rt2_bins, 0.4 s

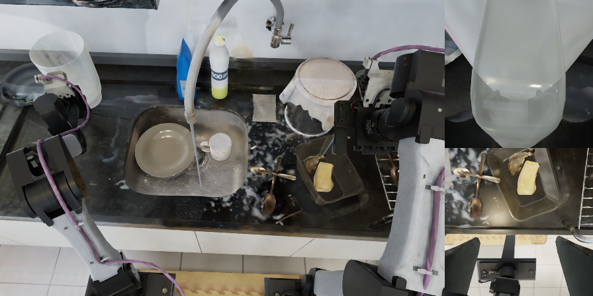R 276 -272 306, 47 0 -88, 2 -100 1, 87. L 529 479 102, 94 27 -20, 28 -96 2, 41. Camera -32 0 849, 48 1 -88, 4 -100 1

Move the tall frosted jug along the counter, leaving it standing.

0 128 128 128 128 128 128 0 126 127 127 128 128 128 132
